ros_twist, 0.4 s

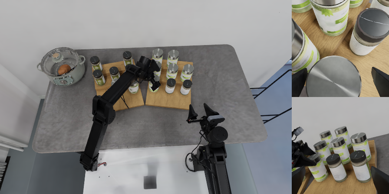R 232 -270 211, 98 19 -2, 17 -93 -34, 88. L 459 -79 125, 24 -57 -79, -92 -39 0, 86. Camera -97 15 976, 46 -3 -89, -6 -100 0

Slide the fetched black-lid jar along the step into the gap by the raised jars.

right_twist: {linear: {x: 0.000, y: 0.000, z: 0.000}, angular: {x: 0.00, y: 0.00, z: 0.00}}
right_gripper: {position: 0.088}
left_twist: {linear: {x: -0.003, y: 0.016, z: 0.049}, angular: {x: 0.00, y: 0.00, z: 0.00}}
left_gripper: {position: 0.086}
